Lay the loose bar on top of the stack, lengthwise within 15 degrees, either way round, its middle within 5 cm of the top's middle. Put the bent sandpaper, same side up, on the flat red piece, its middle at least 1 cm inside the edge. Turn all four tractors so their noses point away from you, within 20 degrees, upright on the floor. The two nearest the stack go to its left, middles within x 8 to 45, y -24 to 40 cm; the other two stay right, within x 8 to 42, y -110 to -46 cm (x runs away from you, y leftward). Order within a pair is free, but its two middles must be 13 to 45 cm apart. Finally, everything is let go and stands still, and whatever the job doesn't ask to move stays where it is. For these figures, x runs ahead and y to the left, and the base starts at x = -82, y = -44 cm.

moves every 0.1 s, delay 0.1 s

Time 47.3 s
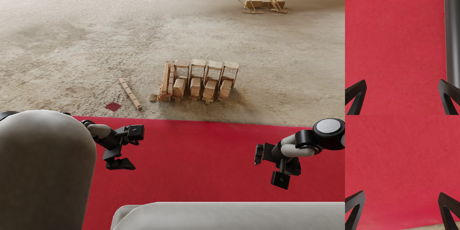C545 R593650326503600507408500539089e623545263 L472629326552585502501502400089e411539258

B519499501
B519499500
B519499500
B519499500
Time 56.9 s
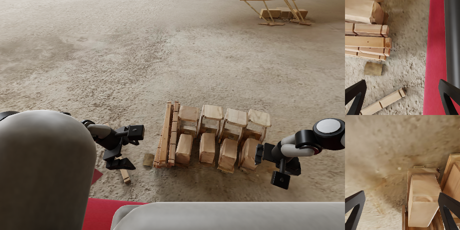C546 R589650328503600506408500539089e619545265 L469629328552585502501502400089e407539260

B519501501
B519501501
B519501501
B519501500
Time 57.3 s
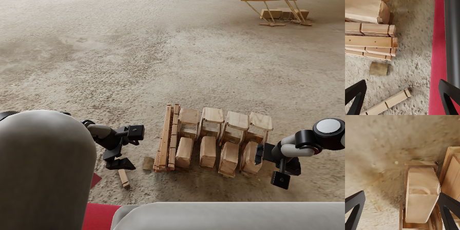C545 R590646324503600506408500539089e620541261 L470626324552585502501502400089e408535256

B520500500
B520500501
B520501501
B519501501
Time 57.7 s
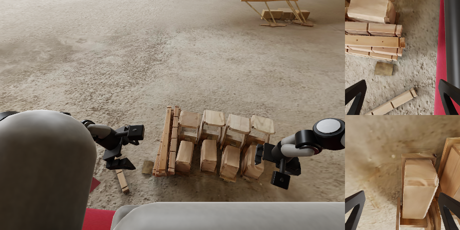C546 R593650324503600506408500540089e622546260 L473630325552585502500502400089e410540257

B519501501
B519501500
B519500500
B519500501
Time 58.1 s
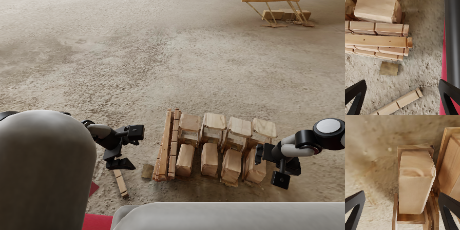C546 R589648327503600507408500539089e619543264 L468627327552585502501502400089e407537259

B519501501
B519501501
B515501500
B510501500
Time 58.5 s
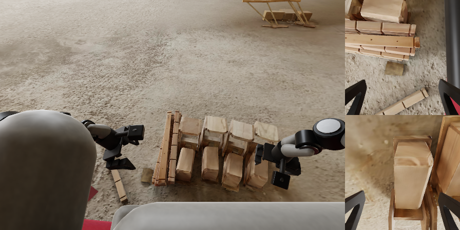C547 R592651326503600507408500538089e622546262 L472630325552585503502502400089e410540256

B505501500
hold
hold
hold
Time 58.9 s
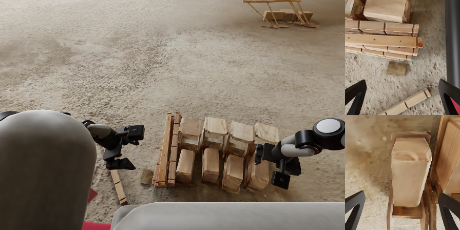C545 R585646324503600507408500539089e616542261 L465626324552585503501502400089e404536255

R500505506
R500508512500501500500
R500520517
R499530520500501500500
R497540510
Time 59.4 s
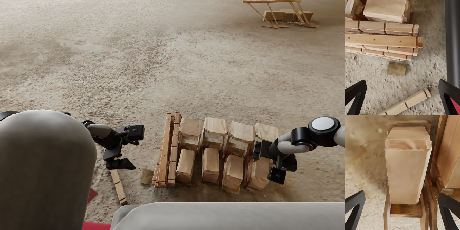C545 R586650330503600507408500540089e614547264 L465626324552585503501502400089e404536255

R494544500
R495535496
R497525498
R497512500500500501460
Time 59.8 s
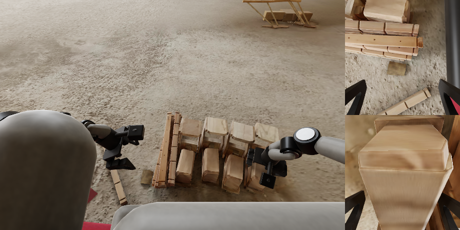C545 R586665331504600506408502540089e611559267 L465626324552585503501502400089e404536255

R499505501501500500460
R500502500501500500463
R501503499500500500479
R501502499500500500479
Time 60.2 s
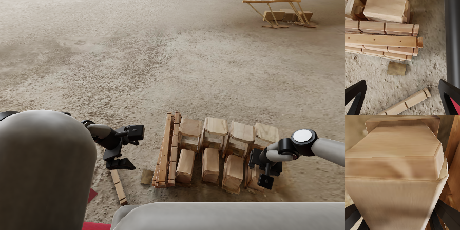C545 R585666331504600506408501540060e610560267 L465626324552585503501502400089e404536255

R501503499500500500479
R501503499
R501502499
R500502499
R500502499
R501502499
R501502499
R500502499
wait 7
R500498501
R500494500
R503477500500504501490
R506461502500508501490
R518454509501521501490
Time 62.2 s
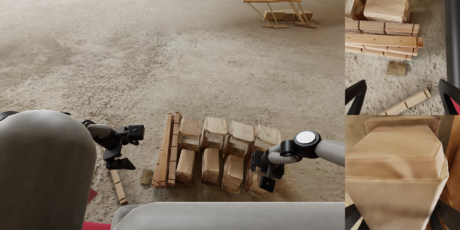C545 R585663327502600503410501543060e612557265 L465626324552585503501502400089e404536255

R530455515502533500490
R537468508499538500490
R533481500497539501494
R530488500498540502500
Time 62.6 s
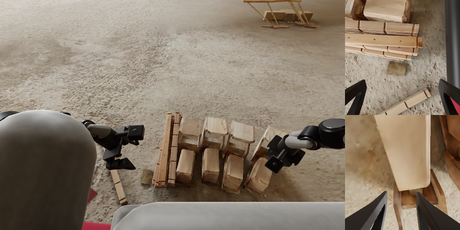C545 R597648332503600504439499579035e616544262 L465626324552585503501502400089e404536255

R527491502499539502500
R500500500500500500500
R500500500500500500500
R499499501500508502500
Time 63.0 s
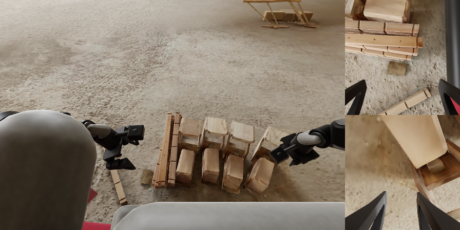C545 R604646331505600502465500594036e617541260 L465626324552585503501502400089e404536255

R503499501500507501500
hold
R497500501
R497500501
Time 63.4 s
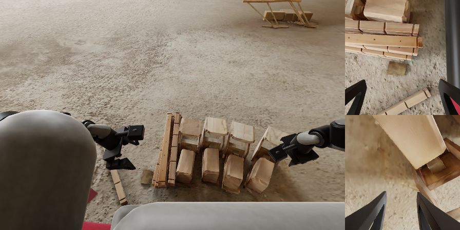C545 R605646331504600502471500596036e617540260 L465626324552585503501502400089e404536255

R493498497499494501500
R489495493499489501500
R479495493499477501540
R471497495499468502540
R466502500499466502537
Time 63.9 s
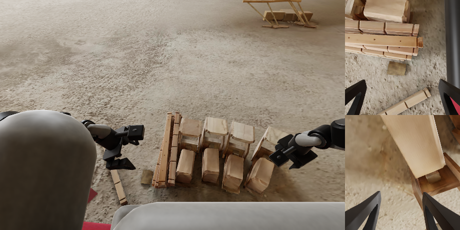C545 R598645328502600500445501583069e617541260 L465626324552585503501502400089e404536255

R465505503499468502518
R472505504500478502508
R483506502500487501500
R493503501500493500500
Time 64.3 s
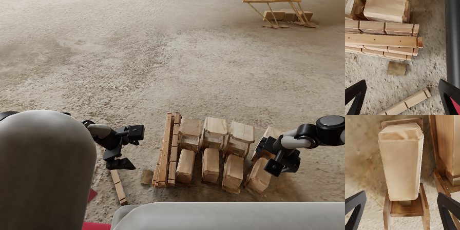C545 R587647328499600500422500562087e616545262 L465626324552585503501502400089e404536255

R498501502
hold
hold
hold
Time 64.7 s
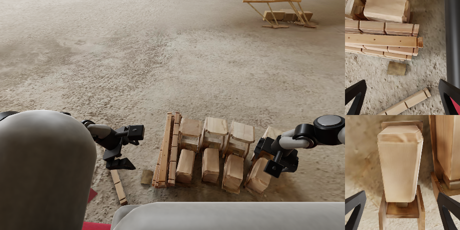C545 R587647329499600500419500559087e615546263 L465626324552585503501502400089e404536255

hold
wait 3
R503505503
R506509507
R508519509
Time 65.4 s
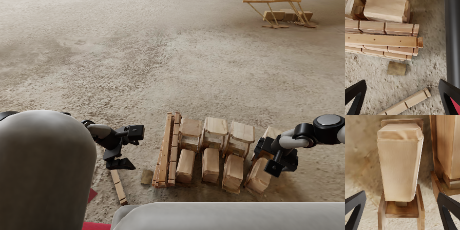C545 R588648330500600500419500558087e615547263 L465626324552585503501502400089e404536255

R507530508
R501537502
R494538500
R492529499
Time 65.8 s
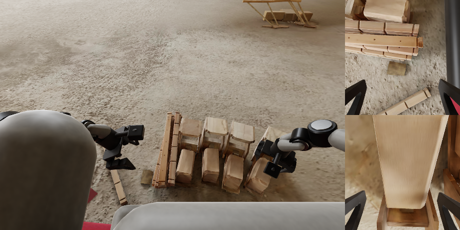C545 R592660332502600499419502558087e612557266 L465626324552585503501502400089e404536255

R494520500
R497509500500501501460
R498503501500501500460
R497502501500501501464
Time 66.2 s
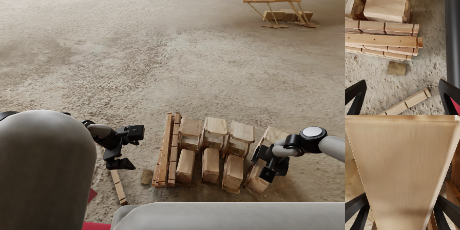C545 R590665332501600499419501558060e610562267 L465626324552585503501502400089e404536255

R498502500500500501479
R499502500501500501479
R499502500501501501479
hold
R498502499
R498502499
R499502499
R499502499
R499502499
R499502499
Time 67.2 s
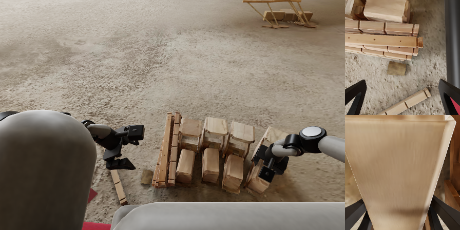C545 R590665332500600499419501558060e610562267 L465626324552585503501502400089e404536255

R499502499
R499502500
R499502500
hold
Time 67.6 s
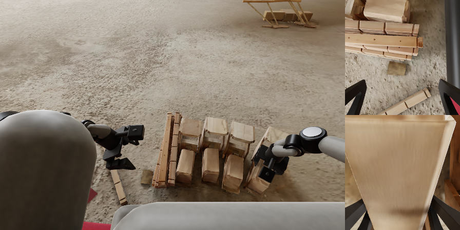C545 R590665332500600500419501559060e610561266 L465626324552585503501502400089e404536255

R500498500
R500495500
R504484501500504500490
R509472503500508500490
R524469507500520499490
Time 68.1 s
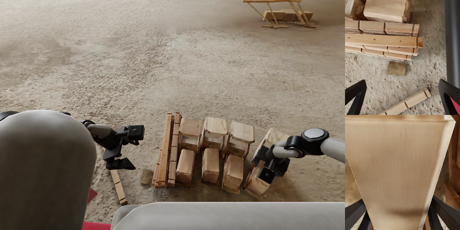C545 R589664330498600498422500562060e611559265 L465626324552585503501502400089e404536255

R539469514501531497490
R545476512501535496490
R541480510501535498490
R537483509501535499490
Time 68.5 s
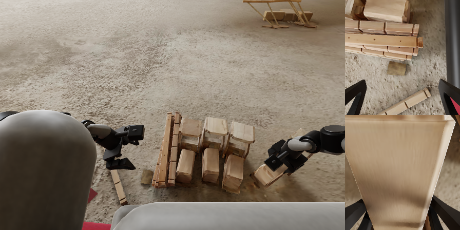C545 R603656331499600498456501590060e615551262 L465626324552585503501502400089e404536255

R538486508501535499490
R539489506500535499490
R539491505500536499490
R539493504501537498490
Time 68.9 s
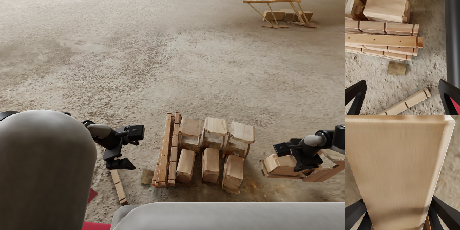C545 R618653332499600497514503599060e616549261 L465626324552585503501502400089e404536255

R536494505501537499490
R533496506502537499490
R531497505502537499490
R529499502502537500490
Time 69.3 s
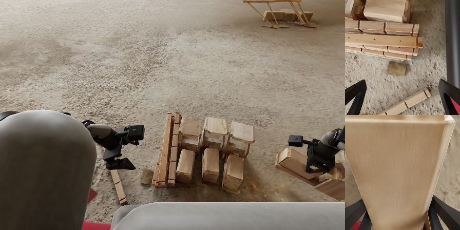C545 R631654330500600497559503581060e615551262 L465626324552585503501502400089e404536255

R528501501502537500490
R527503499502538499490
R525504498502539499490
R518509500502531500490
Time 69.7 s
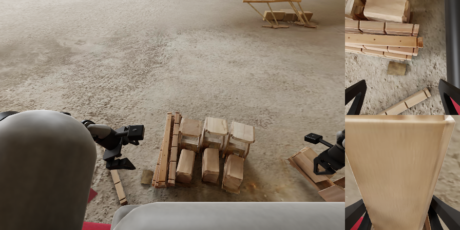C545 R643657326501600497595500531060e612559265 L465626324552585503501502400089e404536255

R513512502502523500490
R505510506502512501490
R502504510503504501490
R504497514504500499490
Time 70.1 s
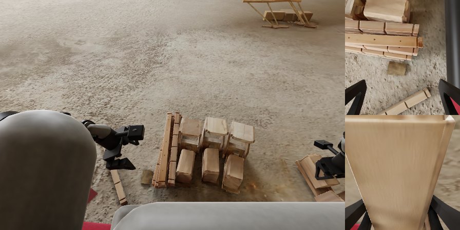C545 R646664322499600495600501508060e609566268 L465626324552585503501502400089e404536255

R504496515504499499490
R503495513503499499490
R503494512503499500490
R503492512503499500490
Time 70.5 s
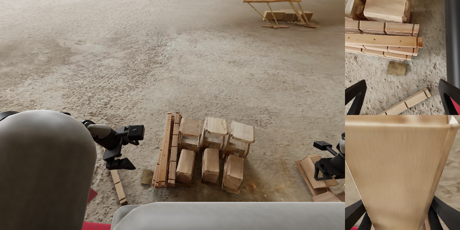C545 R646665323500600496600501508059e608567269 L465626324552585503501502400089e404536255

R502492513503499499490
R503492513503499499490
R503492512503499500490
R503493510
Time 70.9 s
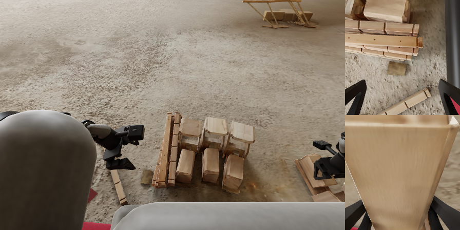C545 R646664324500600497600501509059e608567269 L465626324552585503501502400089e404536255

R503495505
R502499501
R502500499
hold
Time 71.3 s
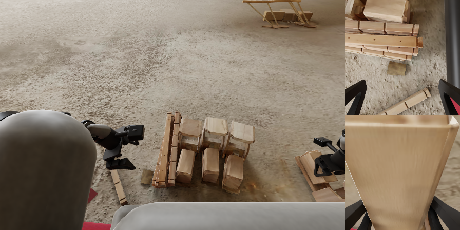C545 R647663326500600498600500509059e608566270 L465626324552585503501502400089e404536255

hold
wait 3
R500506500
R500511500
R498510500500500500526
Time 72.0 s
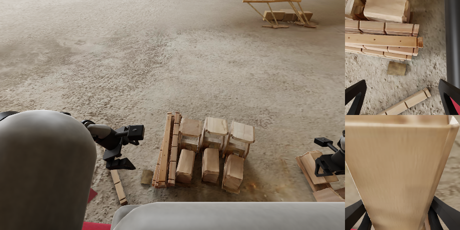C545 R649664326501600498600499509059e607566270 L465626324552585503501502400089e404536255

R494506502500500501526
R495503502500499501521
R494507498
R493509496
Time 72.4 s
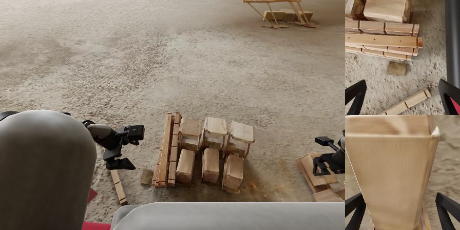C545 R649663327502600499600498509083e607566271 L465626324552585503501502400089e404536255

R493509496
R494507497
R495501498
R496495499
R498476500
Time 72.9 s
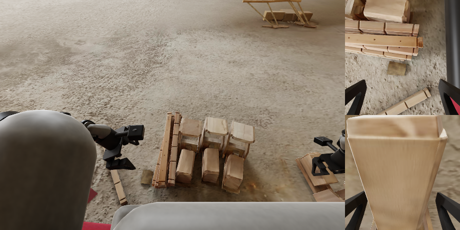C545 R648663328501600500599500510083e608565270 L465626324552585503501502400089e404536255

R503458498
R501446501499493498500
R497442503499486498500
R484454507498477500500
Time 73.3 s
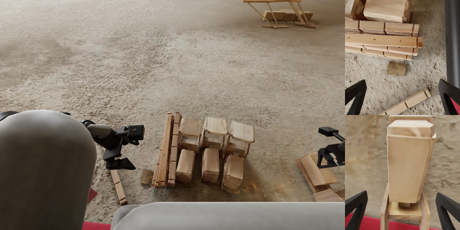C545 R644644330500600499598500521083e614554265 L465626324552585503501502400089e404536255

R476466510498470501500
R470478513499466502500
R467484512500465502500
R467487509500465501500
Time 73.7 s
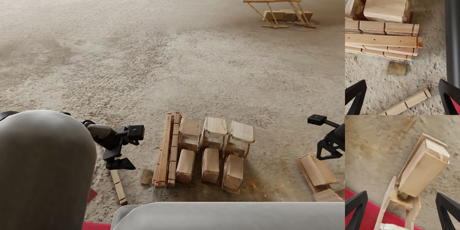C545 R632634334497600496578504562083e617542262 L465626324552585503501502400089e404536255

R465488508500466501500
R464490506500466501500
R462492504501466501500
R461493502501466501500
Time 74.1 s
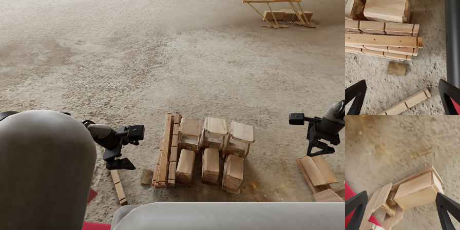C545 R618630337497600496544505589083e617538261 L465626324552585503501502400089e404536255

R461494500501466500500
R460496499501467501500
R459498498501467501500
R459501496501466501500
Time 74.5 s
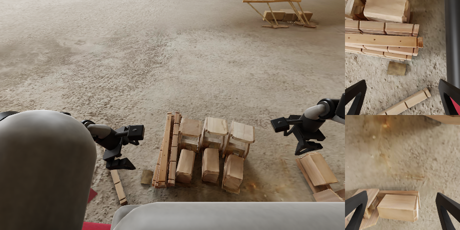C545 R602628337497600496497504600083e617536260 L465626324552585503501502400089e404536255

R458503495501466502500
R457505494501466502500
R457507494500466502500
R457511493500466502500
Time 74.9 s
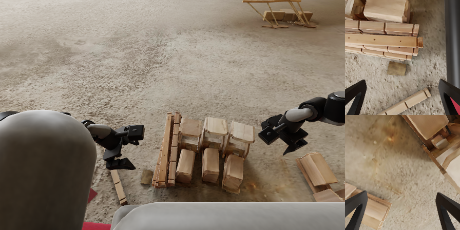C545 R583628336498600496444502583083e616541262 L465626324552585503501502400089e404536255

R458512494500466502500
R460516493500466502500
R460520495500466502500
R468529495499474502500
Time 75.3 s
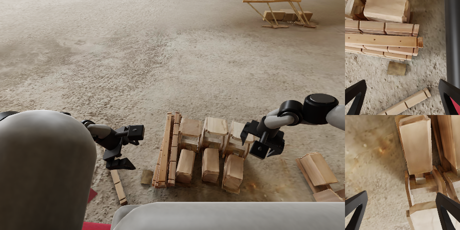C545 R569633334498600495414501551083e614550265 L465626324552585503501502400089e404536255

R474535496499481502500
R486533497499490501500
R493528498499497501500
R496515500
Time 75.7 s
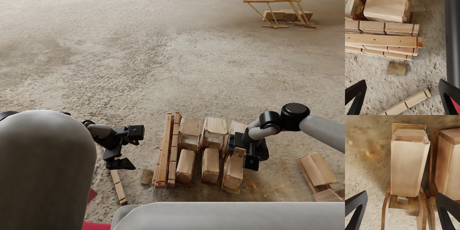C545 R562646332499600493404501529083e608563269 L465626324552585503501502400089e404536255

R497506499
R497501500
R498501500
R498501500
R498501500
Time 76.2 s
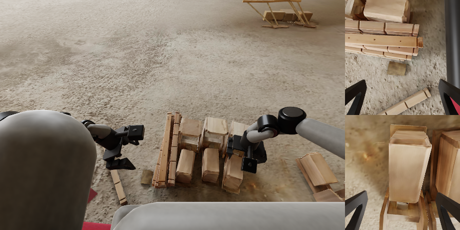C545 R561647332499600492404501530083e607564270 L465626324552585503501502400089e404536255

hold
hold
R500505505500502500500
R500509509500503500500
R501521511500505500500
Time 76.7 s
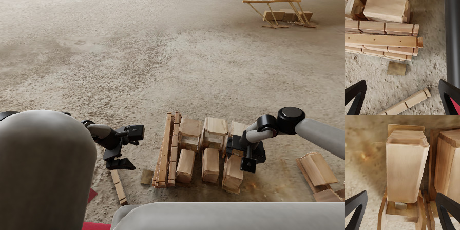C545 R561648333498600492405501530083e607566270 L465626324552585503501502400089e404536255

R500530511500505500500
R499535506500503500500
R496536500
R497528498
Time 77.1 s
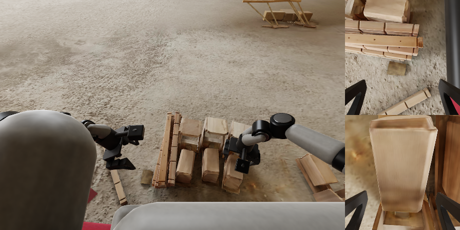C545 R562659336499600493406501535083e602572272 L465626324552585503501502400089e404536255

R498520499
R499510500500501501460
R499504500500501501460
R500502500500500500468
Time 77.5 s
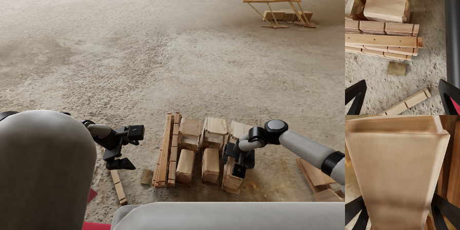C545 R561665336498600493406501535065e599576272 L465626324552585503501502400089e404536255

R500502500500500500479
R500502500500500500479
R500502500500500500479
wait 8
R500497500
R501492500
R503472499
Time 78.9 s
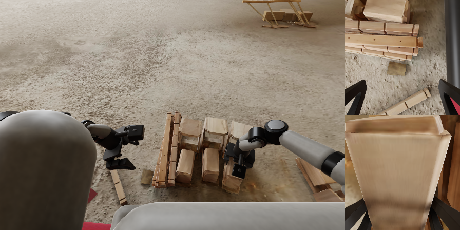C545 R561665336498600493406501535059e600575272 L465626324552585503501502400089e404536255

R504452499500501500490
R513435506502505499490
R522429508503509498490
R531435506503517496490
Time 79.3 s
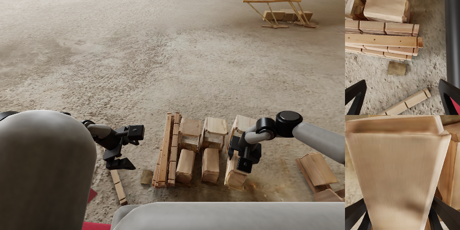C545 R562648333495600492408499539059e607565269 L465626324552585503501502400089e404536255

R534442506502523496490
R537451506502528496490
R537455506502531496490
R537462505502533497490
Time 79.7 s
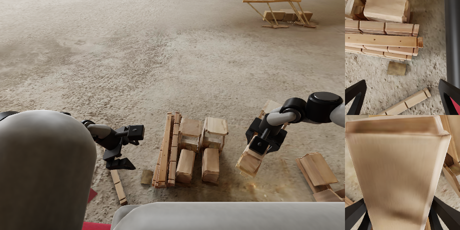C545 R576626335497600494431502573059e616543263 L465626324552585503501502400089e404536255

R535466506503535498490
R535471505503537498490
R533475502502538498490
R530479499501539498490
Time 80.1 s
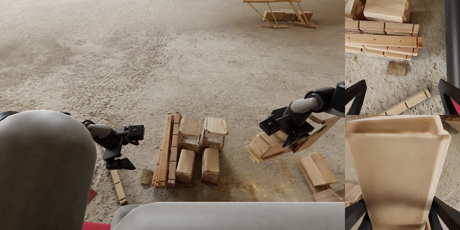C545 R587617336497600497471502596059e618530258 L465626324552585503501502400089e404536255

R527481498501540499490
R521482495501541500490
R518483493501541499490
R512485491501541500490
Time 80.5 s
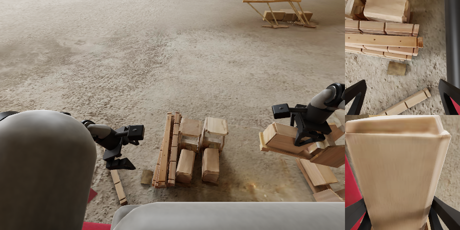C545 R597612333497600498531502595059e617524256 L465626324552585503501502400089e404536255

R509487491501540500490
R507493492500535500490
R508497494500531500490
R508503496501527500490
